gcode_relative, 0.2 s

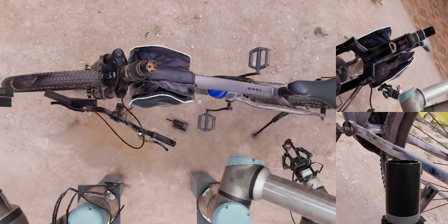R 207 -590 306, 83 28 -49, 45 -85 27, 29. L 376 368 886, -2 -93 -36, -48 -31 82, 54. Camera 299 21 1610, 5 -5 -100, -1 -100 5

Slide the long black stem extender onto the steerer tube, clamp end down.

T1 G91 G1 X21.6 Y25.9 Z48.1 A-6.4 B4.5 C5.8 S0.2
